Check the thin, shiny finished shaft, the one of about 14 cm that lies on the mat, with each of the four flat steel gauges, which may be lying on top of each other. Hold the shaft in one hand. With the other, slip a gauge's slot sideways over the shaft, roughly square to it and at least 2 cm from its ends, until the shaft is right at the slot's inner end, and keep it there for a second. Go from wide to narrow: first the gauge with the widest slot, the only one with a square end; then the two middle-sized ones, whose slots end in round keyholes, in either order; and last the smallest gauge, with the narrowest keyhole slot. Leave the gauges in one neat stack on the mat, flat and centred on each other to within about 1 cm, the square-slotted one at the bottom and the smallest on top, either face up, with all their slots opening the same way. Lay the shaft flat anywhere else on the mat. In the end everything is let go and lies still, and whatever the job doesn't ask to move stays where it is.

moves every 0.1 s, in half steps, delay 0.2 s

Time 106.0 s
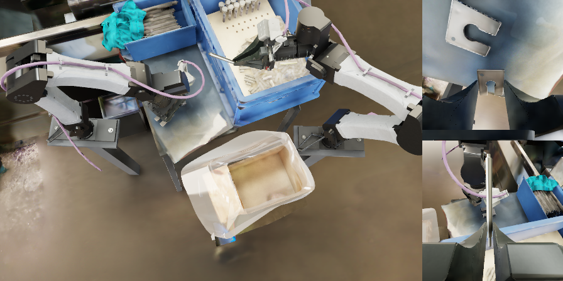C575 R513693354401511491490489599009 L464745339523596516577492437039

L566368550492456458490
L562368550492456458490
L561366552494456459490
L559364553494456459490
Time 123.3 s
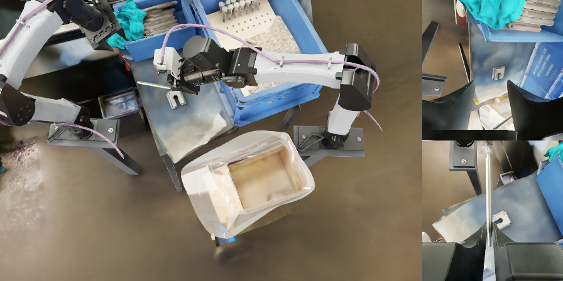C575 R467713344418556507505496600009 L430708379520594529584468544050

R467558559496508485492 L502466503507512489500
R474560561496508485492 L505472504508510491500
R478558560496506485492 L507474502508510494500
R485558562496504485492 L507476502508508494500
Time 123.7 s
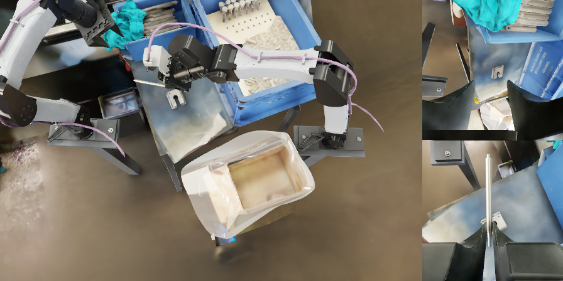C575 R463724353424564509510497599009 L428707380524593529584465542050

R489558564496502485492 L507478502508508497500
R492556562497500487492 L507478502508506497500
R498558560496500485492 L507480502508506497500
R503558556495500484492 L506486501503504498500
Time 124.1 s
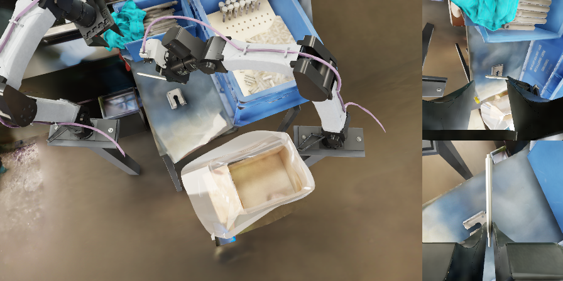C575 R463734363431571512515498599009 L429705380525592530584464540050

R500550546495498486492 L504494499
R500548536495498486492
R500544523495498486492
R498540517496498488492
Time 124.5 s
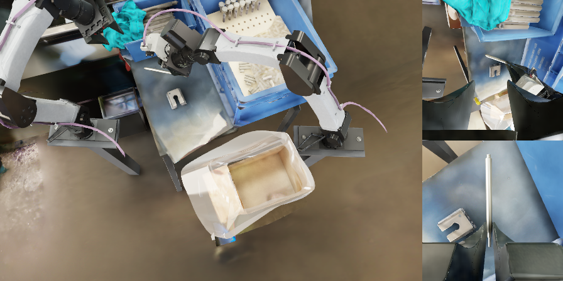C575 R466742372439578513518498598009 L429703380527591532584462538050

R496538511497498492492
R495534509
R495530506
R494524505
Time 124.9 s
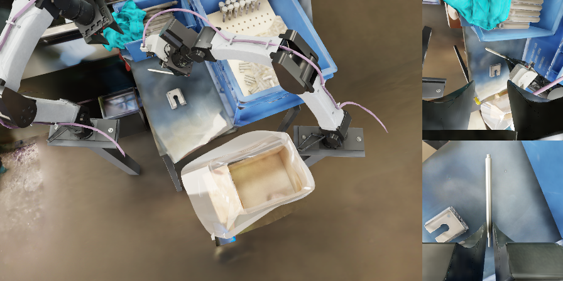C575 R467747373443582511518499598009 L429703380527591532584462538050

R500532503
R501538502496500495492
R506544501497498492492
R509548498495498491492
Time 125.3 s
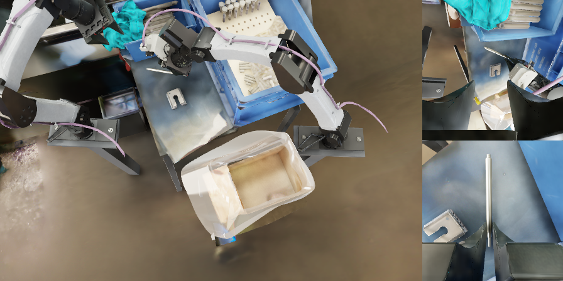C575 R466747374441580512518498598009 L429704380527591531584462538050

R507548499495498491492
R507542499495500491492
R507538499495500494492
R506532501495500494492
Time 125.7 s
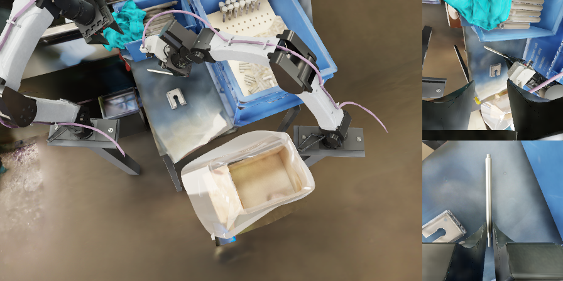C575 R466749373443581511517498598009 L429704380527591531584462538050

R506530501496500495492
R504530499496500495492
R506530501496500495492
R504528499496500495492
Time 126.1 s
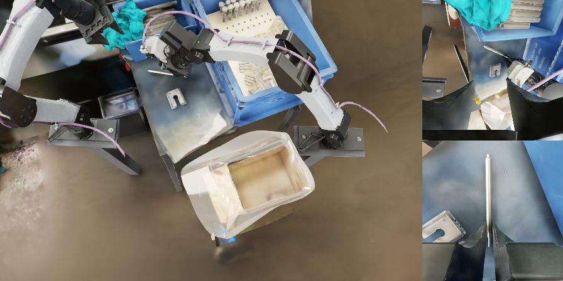C575 R466750373443581511517498598009 L429704380527591531584462538050

R503518500
R500508497
R500504497
R500504497
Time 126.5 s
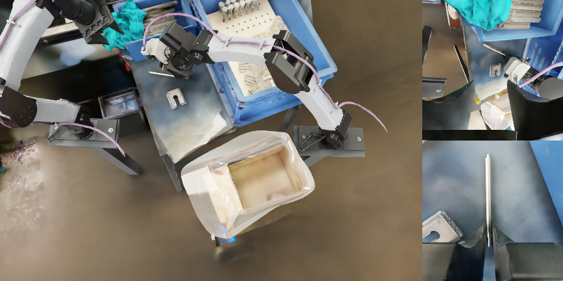C575 R467753374445583511518499598009 L429704380527591531584462538050

R500504497
R500504497
R500504497
R500504497
R500504497
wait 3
R502502499499498498528
R500502500499498498528
R500498500500500500521
R502498503
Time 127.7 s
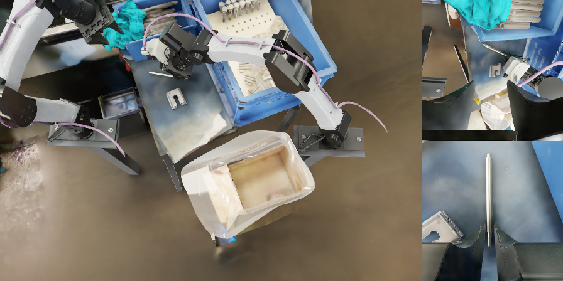C575 R466753373444583509517501599035 L429704380527591531584462538050

R501490504503500500500
R499480506504500502500
R496462505506500505500
R493444508507502509500
R488422507510502513507
R481400508509502515507
R468380505512502519512
R451358505515502526508
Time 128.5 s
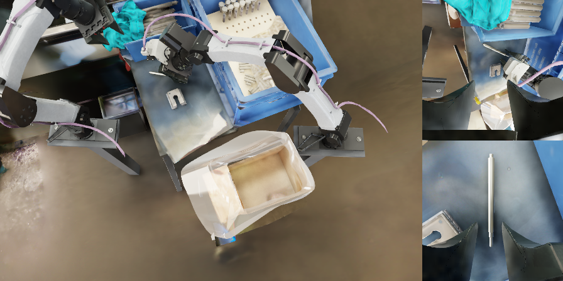C575 R467753373445583508517501599042 L429704380527591531584462538050

R451360508516502531500
R459374499515502529500
R470392498513502523500
R473400501512502521500
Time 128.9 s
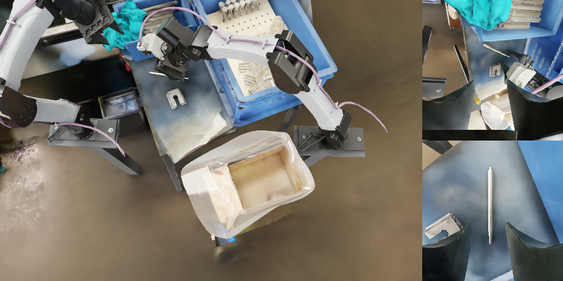C575 R464746373442581510516499599050 L429704380527591531584462538050

R477404503510504520500
R477404503510504520500
R477404503510504520500
R477404503510504520500
R478412502509502518500
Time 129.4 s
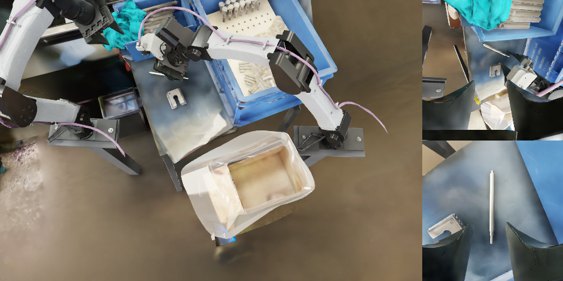C575 R463744373441580511516498599050 L429704380527591531584462538050

R486436501505502514500
R494470502503502508500
hold
R504516499
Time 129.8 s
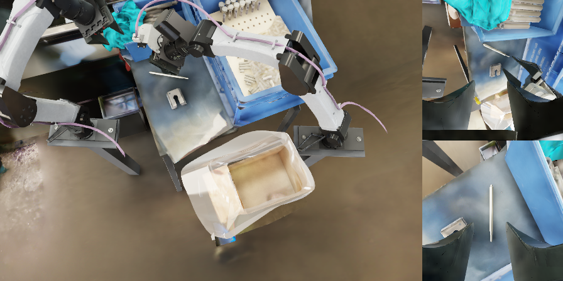C575 R460731374433573515518495598050 L429704380527591531584462538050

R506516498
R505516496
R505518496
R505516496
R505514496
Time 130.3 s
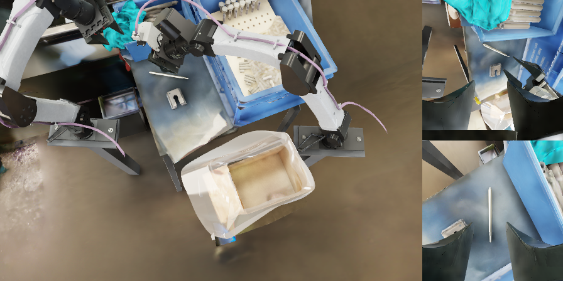C575 R459731374433573516518495598050 L429704380527591531584462538050

R503510498
R502508499
R500504500
hold
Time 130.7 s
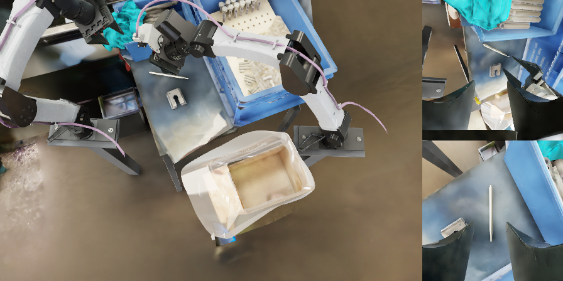C575 R460733373434574515518496598050 L429704380527591531584462538050

hold
hold
hold
hold
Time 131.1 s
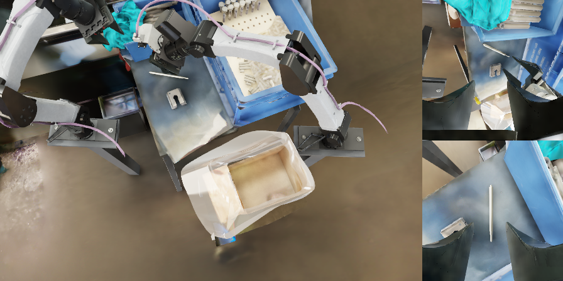C575 R460733373434574515518496598050 L429704380527591531584462538050

hold
hold
hold
hold
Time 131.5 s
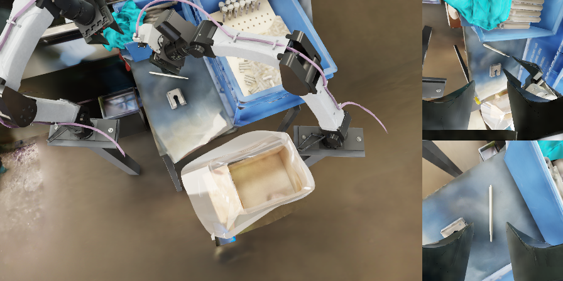C575 R460733373434574515518496598050 L429704380527591531584462538050

hold
hold
hold
hold
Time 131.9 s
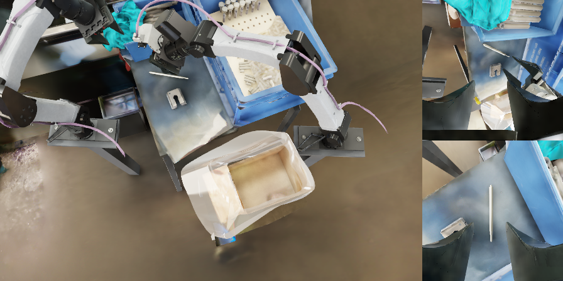C575 R460733373434574515518496598050 L429704380527591531584462538050

done
